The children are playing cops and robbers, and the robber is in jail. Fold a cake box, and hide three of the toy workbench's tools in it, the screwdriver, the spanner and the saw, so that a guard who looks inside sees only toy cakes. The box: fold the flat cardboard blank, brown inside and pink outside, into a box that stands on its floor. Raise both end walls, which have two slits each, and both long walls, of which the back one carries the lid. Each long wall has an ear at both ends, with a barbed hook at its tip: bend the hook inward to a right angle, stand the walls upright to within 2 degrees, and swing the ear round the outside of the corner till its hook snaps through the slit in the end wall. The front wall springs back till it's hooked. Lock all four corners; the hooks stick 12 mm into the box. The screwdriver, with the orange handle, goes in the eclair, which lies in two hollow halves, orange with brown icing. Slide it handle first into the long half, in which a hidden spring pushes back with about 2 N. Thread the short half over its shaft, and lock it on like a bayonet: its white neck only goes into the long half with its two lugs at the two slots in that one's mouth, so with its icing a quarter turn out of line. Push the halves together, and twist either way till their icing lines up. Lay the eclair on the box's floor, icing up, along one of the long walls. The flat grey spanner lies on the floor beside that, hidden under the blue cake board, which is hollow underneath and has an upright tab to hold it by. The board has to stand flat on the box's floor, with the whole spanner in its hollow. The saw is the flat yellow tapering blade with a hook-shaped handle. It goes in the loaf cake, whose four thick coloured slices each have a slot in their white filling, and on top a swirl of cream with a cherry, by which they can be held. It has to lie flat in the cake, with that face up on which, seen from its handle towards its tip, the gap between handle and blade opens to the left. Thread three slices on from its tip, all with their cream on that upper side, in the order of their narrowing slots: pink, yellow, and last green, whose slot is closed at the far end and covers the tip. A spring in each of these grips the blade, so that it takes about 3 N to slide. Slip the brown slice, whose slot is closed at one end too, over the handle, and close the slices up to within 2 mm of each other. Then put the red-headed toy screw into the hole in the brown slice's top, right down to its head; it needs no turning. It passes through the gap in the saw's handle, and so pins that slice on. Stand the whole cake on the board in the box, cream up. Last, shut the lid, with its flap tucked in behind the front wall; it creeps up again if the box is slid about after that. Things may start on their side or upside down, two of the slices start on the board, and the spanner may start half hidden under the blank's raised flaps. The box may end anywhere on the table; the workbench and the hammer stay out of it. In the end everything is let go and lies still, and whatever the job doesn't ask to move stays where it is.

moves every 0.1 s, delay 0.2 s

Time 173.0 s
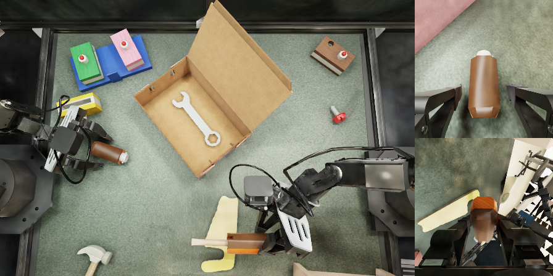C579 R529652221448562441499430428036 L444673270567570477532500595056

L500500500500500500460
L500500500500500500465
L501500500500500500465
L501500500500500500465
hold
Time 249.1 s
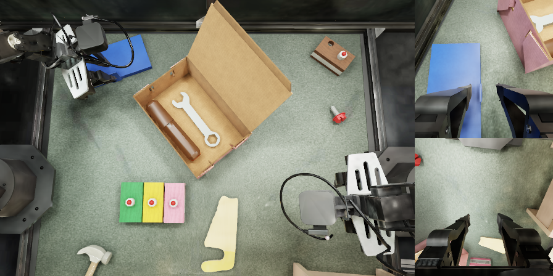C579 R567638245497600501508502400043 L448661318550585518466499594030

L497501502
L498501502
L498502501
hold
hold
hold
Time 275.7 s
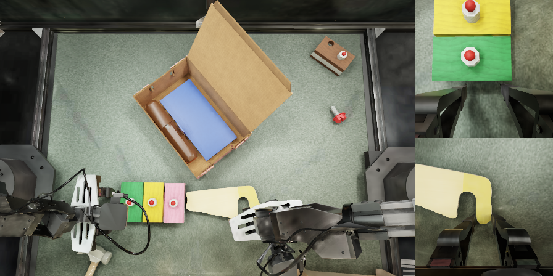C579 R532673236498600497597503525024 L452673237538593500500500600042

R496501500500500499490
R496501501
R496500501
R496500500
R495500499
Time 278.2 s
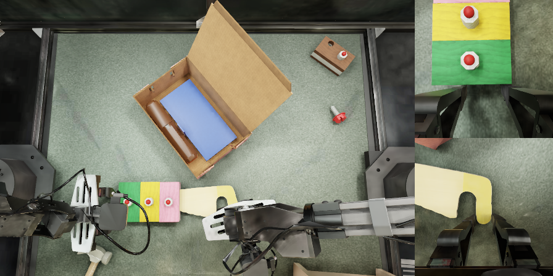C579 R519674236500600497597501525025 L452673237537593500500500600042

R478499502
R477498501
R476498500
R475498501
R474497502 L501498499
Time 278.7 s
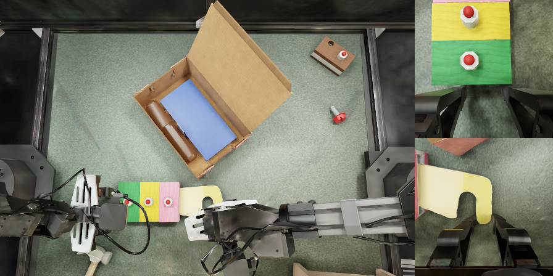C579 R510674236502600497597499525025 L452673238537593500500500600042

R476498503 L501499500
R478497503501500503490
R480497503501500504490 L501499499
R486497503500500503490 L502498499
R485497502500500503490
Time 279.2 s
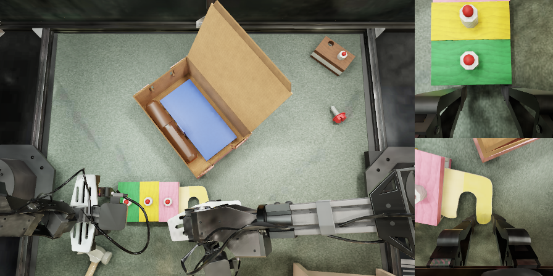C579 R503674235502600497597499525025 L452673238537593500500500600042

R484497503500500504490
R485497504500500504490
R485497504500500504490
R485498504501500504490 L502499500
R486498504501500503490 L502499499
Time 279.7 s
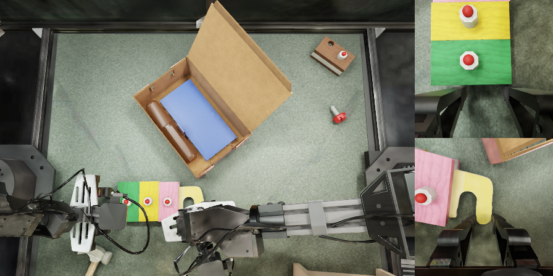C579 R500674235501600497597500525025 L451674238537593501499500600042

R485497504500500504490 L502499500
R485497504500500504490 L502499499
R487498504500500503490 L502498500
R488497504500500504490 L502499499
R490497504500500504490 L502499500
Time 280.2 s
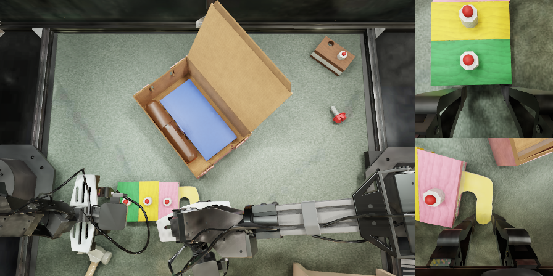C579 R498674235501600497597500525025 L451674238537593501499500600042

R492498505500500503490 L502499499
R491497504500500504490 L502499499
R491497504501500504490 L502499499
R491497504500500504490 L502498499
R491497504500500504490 L503498499
R491497504500500504490 L502499499
R491497505500500504490 L502499500
R491497504500500504490 L502499500
R491497504500500504490 L502499500
R491497505500500504490 L503498499
R492498504500500503490 L502498499
R491497504501500504490 L502499499
R491497504501500504490
R489497504500500504490 L502499500
R487497505500500504490 L502499499
R485497504500500503490 L502499500
R484497505501500503490 L503498499
R487497505501500503490 L502499500
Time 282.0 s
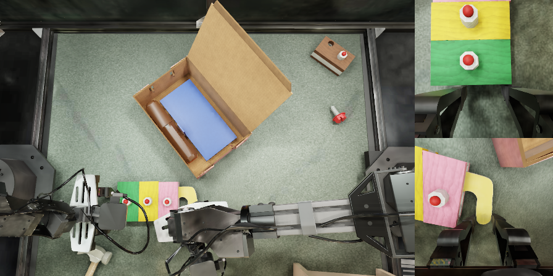C579 R496674235501600497597500525025 L451674238537593501499500600042

R490497504500501504490 L503498499
R492497504500500504490 L503498499
R491497505500501504490 L502499499
R492497505500501504490 L503498499
R492497505500501504490 L503498499
R491497505500501504490 L503498499
R490497505500500504490 L503498499
R489497505500500504490 L503498499
R488497505500501504490 L503498499
R488496505500501504490 L503498499
R489497506500501504490 L502499499
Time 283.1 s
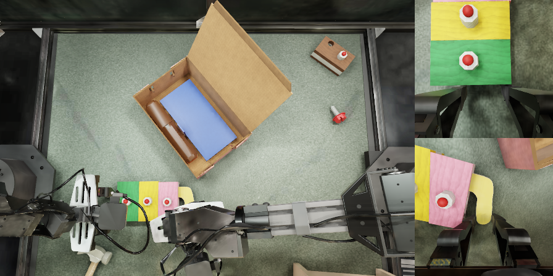C579 R495674235501600497597499525025 L451674238537593501499500600042

R489497506500501504490 L503498500
R489497505501500504490 L503498499
R489498505500500504490 L503498499
R489497504500500504490 L503498499
R489497505500501505490 L503498499
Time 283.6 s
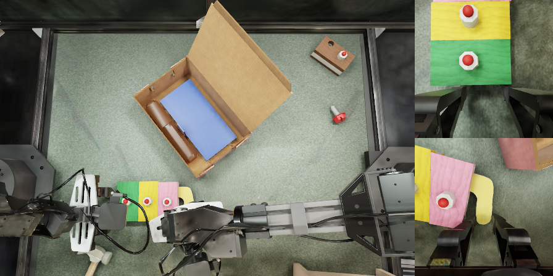C579 R494674235502600497597499525025 L451674238536593501499499600042

R489497505500500505490 L503498500
R489497506500501505490 L503498499
R489497505500500505490 L503498499
R489497506500501505490 L503498499
R489497505500501505490 L503498499
R489497505500500505490 L503498499
R493498503500500504514 L503498499
R496499501500500502506 L503498499
R500499501 L503498499
R503500499500500500500 L503498499
R508487499 L504498499
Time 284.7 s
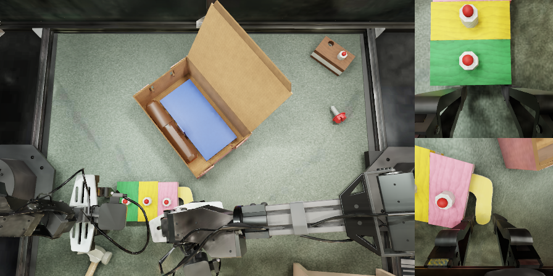C579 R495674235502600497597498525028 L451674238536593501499499600042

R513475499 L503498499
R521456501 L503498499
R525439503
R530445509502503502500 L498501502
R533460515504506501500 L498501501
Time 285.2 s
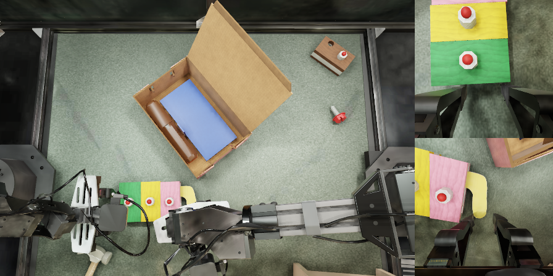C579 R499667236503600497597497525029 L452673237538592500500500600042

R533473517505506500500 L498501501
R535482521505507499500 L498501501
R537489522506507500500 L498501501
R539493524507508500500
R528494517505505500500
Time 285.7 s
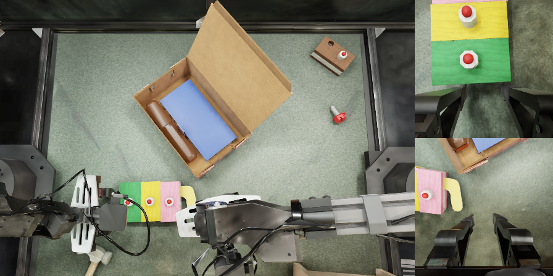C579 R512655242504600503598496518029 L452673237538593500500500600042

R528495517505505500500
R532496521505507500500
R537496525506508500500
R529496520505506500500
R529497519506506499500
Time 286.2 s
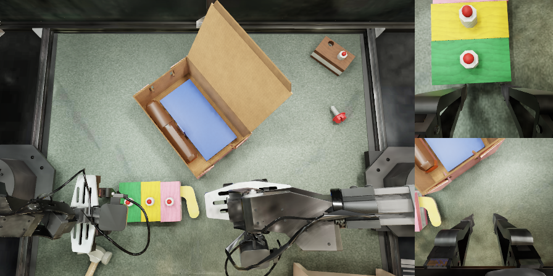C579 R526654252506599511600493506029 L452673237538593500500500600042

R532499523506507499500
R535498526507508499500
R529499522505506499500
R528499522506506499500
R531500525507507498500
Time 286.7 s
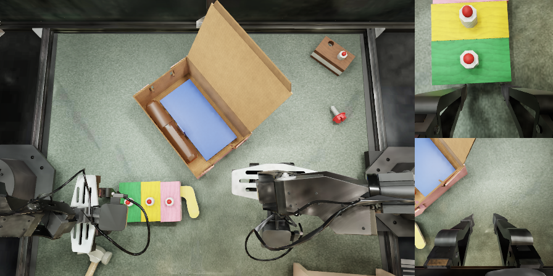C579 R538653261509598519600492496029 L452673237538593500500500600042

R534500528507509498500
R529501523506507498500
R528500523506507498500
R531501526507507498500
R534501530508508498500
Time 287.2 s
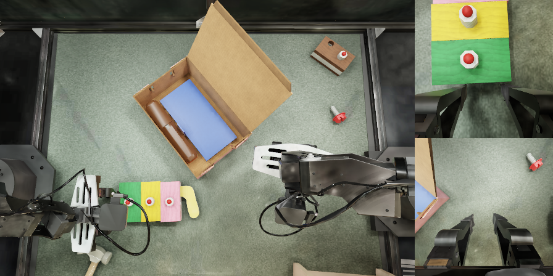C579 R548653271512596525598491485029 L452673237538593500500500600042

R527501524506506498500
R527501523506506498500
R529501526506507498500
R533501530507508497500
R527501524506507497500
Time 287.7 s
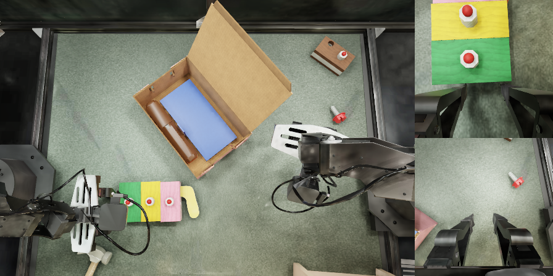C579 R559652282517593532596492474029 L452673237538593500500500600042

R527502524507507497500
R529502526507507497500
R532502532508508497500
R525501523506506498500
R522502523506505498500
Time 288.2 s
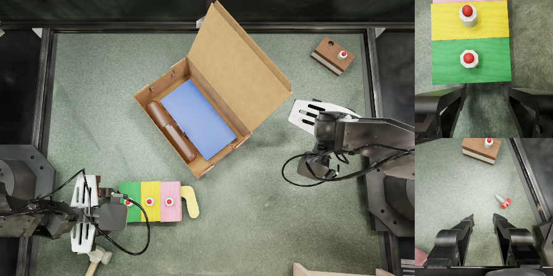C579 R570652294523589539592493462029 L452673237538593500500500600042

R523502527507505497500
R526502532508507497500
R526502534509507496500
R522503536509506496500
R520504535508506495500
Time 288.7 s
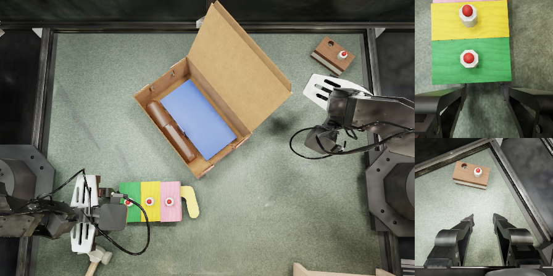C579 R578651307528584546588497452029 L452673237538593500500500600042

R519504536508507495500
R515502537508506496500
R511502534507505497500
R509502527505504498500
R505506520504503498500
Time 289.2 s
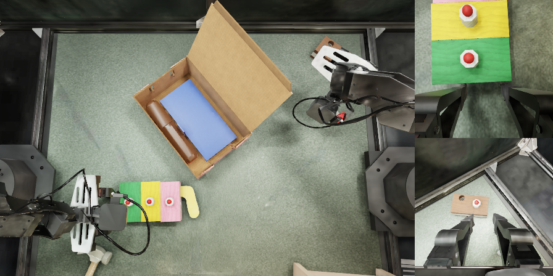C579 R586652323537577552582499443029 L452673237538593500500500600042

R504509516504502498500
R503511512503501498500
R503511510
R503509509502501499500
R502507508
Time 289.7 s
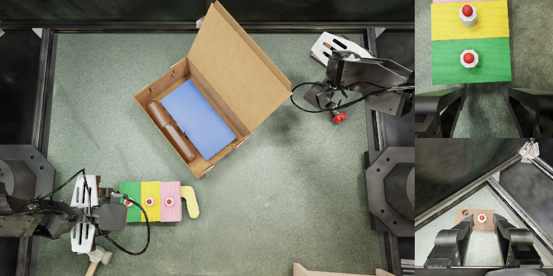C579 R588654330540574554579502439029 L452673237538593500500500600042

R502506507
R502506506502500498500
R502506506
R501505504
R501503503
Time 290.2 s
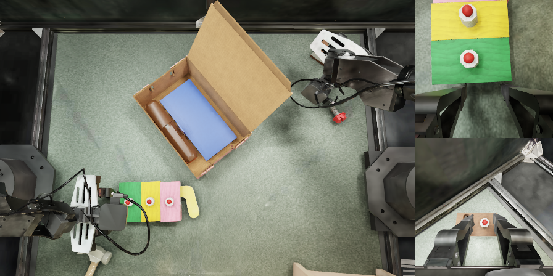C579 R589657333541573555578503438029 L452673237538593500500500600042

R501502501
hold
hold
hold
hold
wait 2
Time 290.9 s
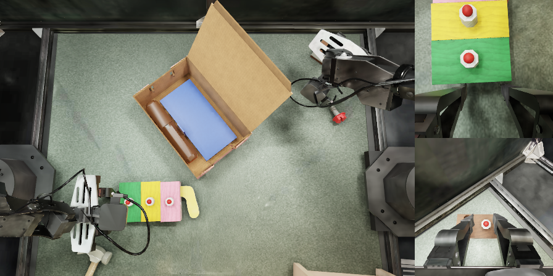C579 R589658334542572556578503438029 L452673237538593500500500600042

hold
R502507499500501500507
R501512499499501500507
R501512498499500500505
R501511498
R502510498
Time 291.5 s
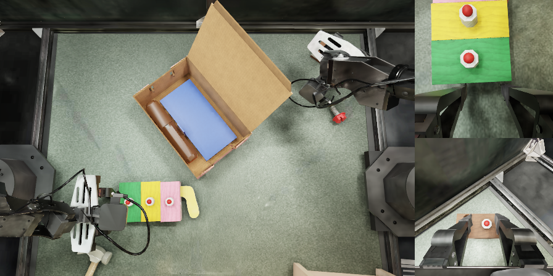C579 R589660334542572555578503437035 L452673237538593500500500600042

R503510498
R503508497
R503508497
R503509497
R503509498
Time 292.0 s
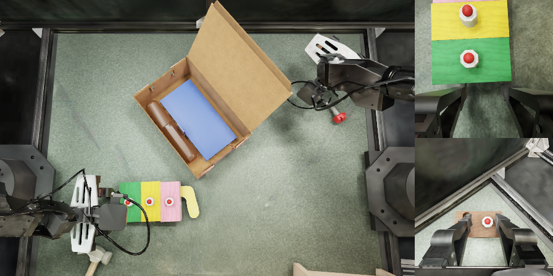C579 R589664334542572556578503437036 L452673237538593500500500600042

R503506498
R503504498
R504502497
R503502497
R503502497
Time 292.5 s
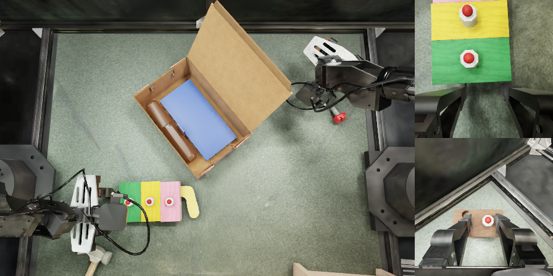C579 R588665335542572556578503437036 L452673237538593500500500600042

R503502497
R502501499
hold
hold
R501500499500500499464
R500499500500500500464
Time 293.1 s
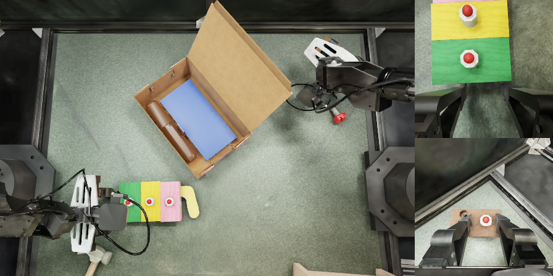C579 R589666334542572555578502437036 L452673237538593500500500600042

R500500500500500500478
R500500500500500500483
R500500500500500500483
R500500500500500500483
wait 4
R500490499
R498481499
R488471488503491501490
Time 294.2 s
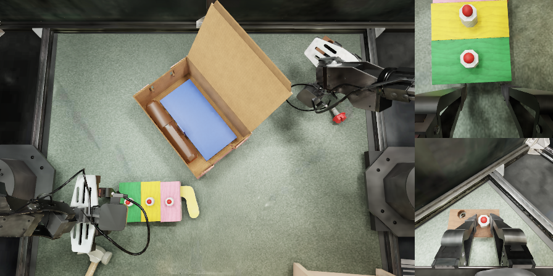C579 R589666334542572555578502437018 L452673237538593500500500600042

R475465478506483503490
R472476467508478504490
R476488465509477504490
R482496465509477504490
R484497465509477504490
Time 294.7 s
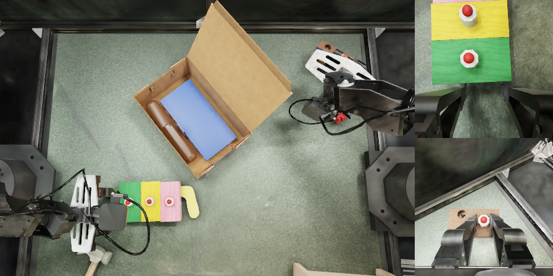C579 R584657325530569565588507452018 L452673237538593500500500600042

R482498464508476504490
R481498464507476504490
R481499465507476504490
R482499466507477504490
R482500468506478503490
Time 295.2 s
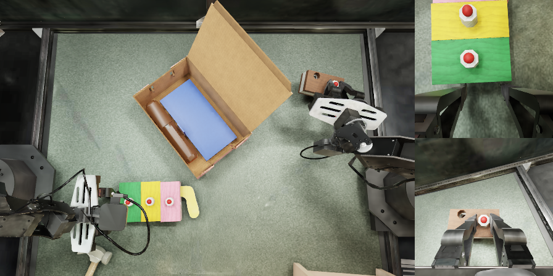C579 R576656308498561579598518489018 L452673237538593500500500600042

R483500469506478502490
R483500471505479502490
R482500472504479502490
R480500474504479501490
R479500474503479501490
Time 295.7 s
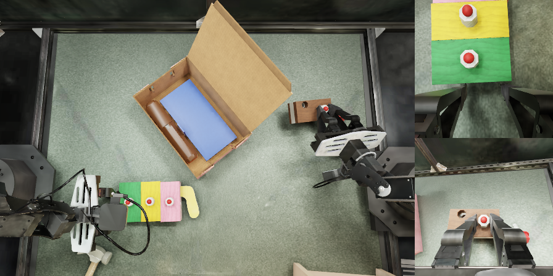C579 R568656294469554578595522522018 L452673237538593500500500600042

R478500474503479500490
R478501475502480500490
R476501475502480500490
R475502476502480499490
R474502475502479497490
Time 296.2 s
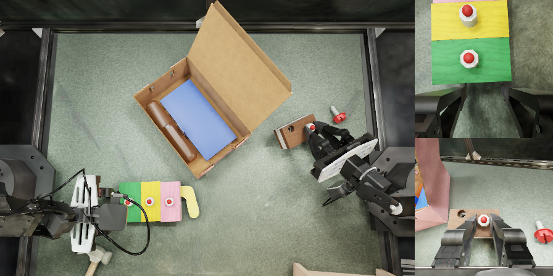C579 R559656285448551569585523547018 L452673237538593500500500600042

R473503474502478496490
R470503474501478496490
R469502476501479496490
R466501477502479495490
R463501475502479494490
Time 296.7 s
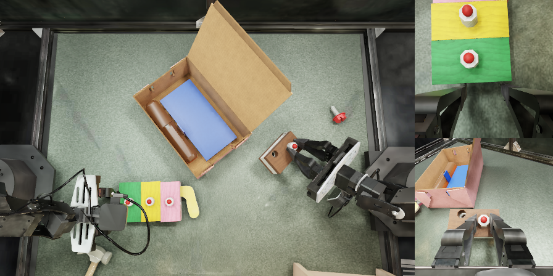C579 R548657273431552550567519572018 L452673237538593500500500600042

R473500483501486496490
R473500483501486496490
R468500480502484496490
R472499483502486496490
R471499483502486495490
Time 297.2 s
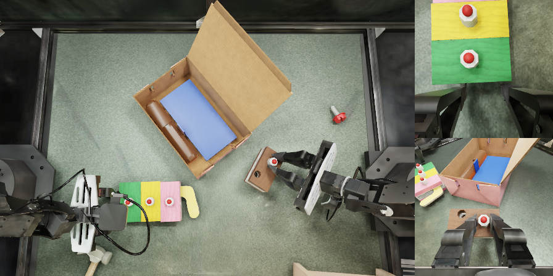C579 R535658263424558530545513588018 L452673237538593500500500600042

R466499481502484495490
R469499484502486496490
R467499484502486495490
R464499482502485494490
R467498485502487495490
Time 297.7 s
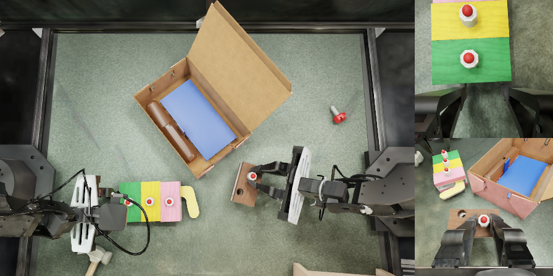C579 R525658256424563516527508596018 L452673237538593500500500600042

R468498486503487495490
R467498487503487495490
R469498487503488495490
R477497492502492498490
R483501495501495499490
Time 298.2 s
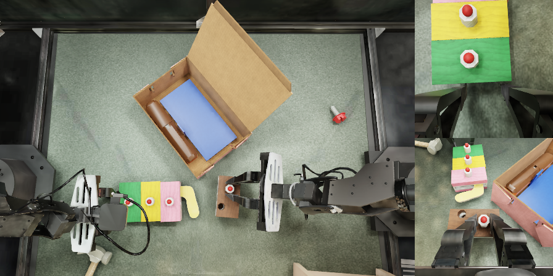C579 R513659249429570503507503600018 L452673237538593500500500600042

R486506496500497500490
R487508497501497500490
R489506497501496500490
R489501497501497501490
R491501499501498502490
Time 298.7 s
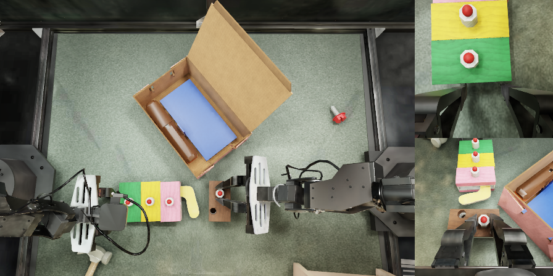C579 R508663247432573499501502600018 L452673237538593500500500600042

R493502500
R494501500
R494502500
R495503500
R495502500
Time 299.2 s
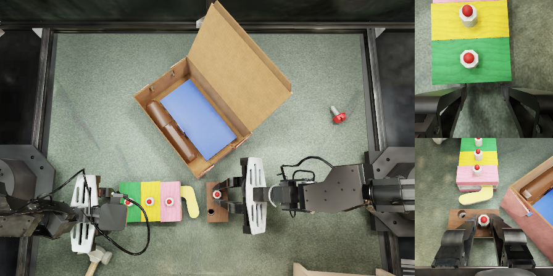C579 R507665246432573498498501600018 L452673237538593500500500600042

R496501500
R497500500
R498501500
R497500500
hold
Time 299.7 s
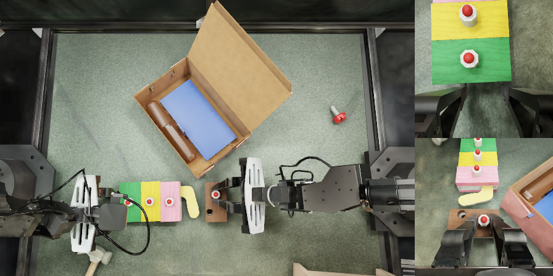C579 R506666246431572498499501600018 L452673237538593500500500600042

R498500500
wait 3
R497501500
R495503500
R492502500
R492502500
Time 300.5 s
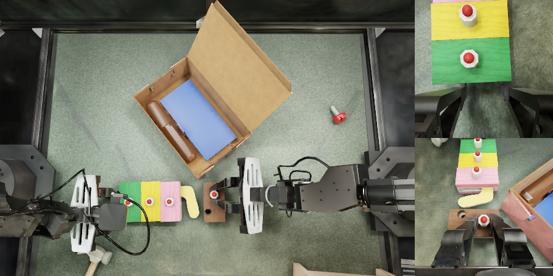C579 R505666246430572498499501600018 L452673237538593500500500600042

R491501500
R492502500500501499490
R490501501
R488501500
R486501500
